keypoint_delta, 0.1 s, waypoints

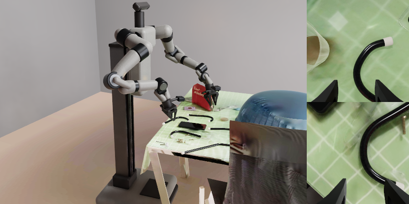R 113 711 1668, 32 94 14, 42 0 -91, 35. L 397 705 1892, 16 87 -46, -95 1 -31, 34. Base. Camera 813, 0 34 94, 100 0 0

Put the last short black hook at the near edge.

R497508499499499504503499496 L498502500499499496507498500 B500500500
